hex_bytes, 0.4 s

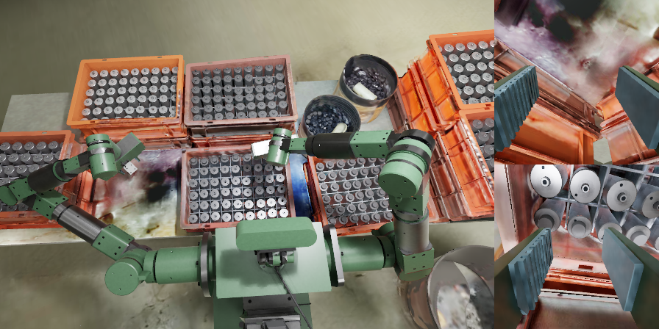R 79 965 405, -4 98 20, -98 1 -22, 38. L -410 888 335, -15 98 15, -69 0 -72, 59. Camera 1128, -1 94 35, 100 1 0

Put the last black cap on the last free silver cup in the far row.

A785395197E58018044C78008008008008008004E0
